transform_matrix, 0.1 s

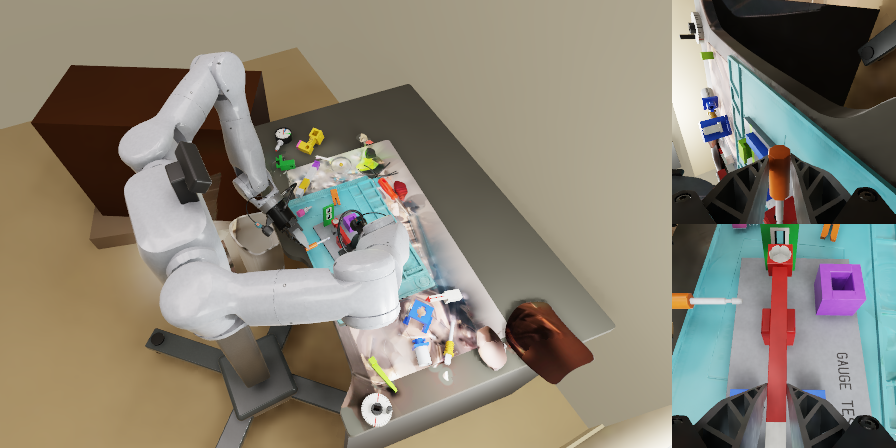R 401 -21 77, -2 51 -86, 100 5 0, 12. L 290 61 51, 31 -79 -52, -6 53 -85, 13. Camera 68 -577 1118, 26 51 -82, 89 -45 0
right matrix: -0.042 0.999 -0.025 0.401 0.862 0.049 0.505 -0.021 0.506 0.000 -0.863 0.077; gripper: 0.012
left matrix: -0.947 -0.057 0.315 0.290 -0.296 0.531 -0.794 0.061 -0.122 -0.846 -0.520 0.051; gripper: 0.013

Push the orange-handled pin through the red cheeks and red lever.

right matrix: -0.043 0.999 -0.024 0.401 0.862 0.049 0.505 -0.021 0.506 0.001 -0.863 0.077; gripper: 0.000
left matrix: -0.949 -0.062 0.309 0.293 -0.295 0.521 -0.801 0.053 -0.111 -0.851 -0.513 0.044; gripper: 0.000
